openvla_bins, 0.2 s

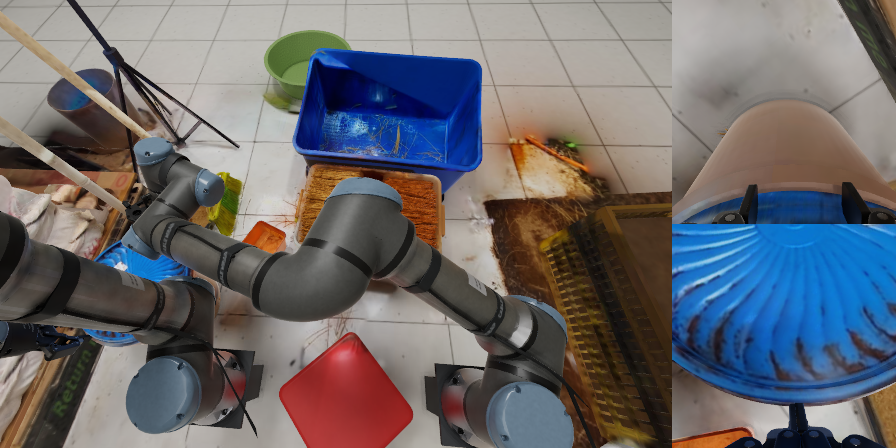R -455 47 817, -20 67 72, -77 -56 30, 0. L -659 276 711, 19 25 95, -78 -55 30, 61. Camera 1015, -3 -45 -89

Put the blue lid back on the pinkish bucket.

128 128 128 128 128 128 0 128 128 128 128 128 128 174
